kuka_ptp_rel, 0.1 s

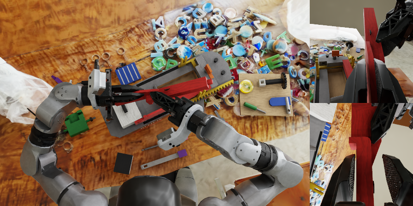R joints -83 -73 32 -34 11 13 49, 272 -1 231, 53 75 -39, 11 40 91, 31. L joints -64 66 -18 -1 -84 40 -52, 284 41 228, 9 -100 1, -98 -9 15, 7. Camera 117 -2 846, 23 1 -97, 4 -100 0

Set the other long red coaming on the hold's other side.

R: PTP_REL {A1 0.32, A2 -0.60, A3 -0.57, A4 0.13, A5 0.36, A6 -0.54, A7 0.11}
R: GRIP(32.1)
L: PTP_REL {A1 -0.42, A2 -0.26, A3 -0.30, A4 0.82, A5 0.50, A6 -0.12, A7 -1.34}
L: GRIP(0.0)
